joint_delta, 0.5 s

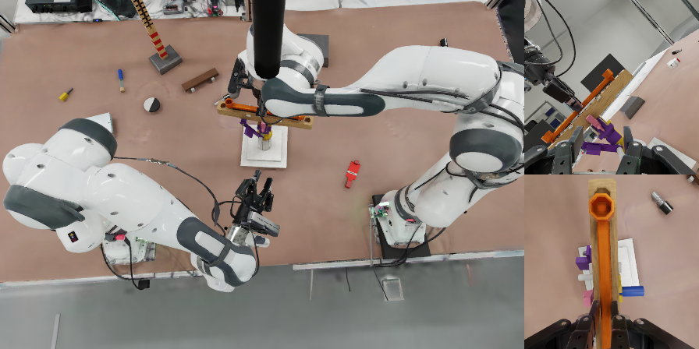R joints 49 4 10 -108 -1 113 -14, 299 -22 321, 1 -1 -100, 97 -24 1, 14. L joints -66 17 -47 -138 97 82 -104, 82 -6 278, 92 -40 -3, -30 -64 -70, 48. Camera -177 11 1164, 29 -1 -96, -6 -100 0

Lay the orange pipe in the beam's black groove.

R500495500490500509500486 L500500500500500500500499
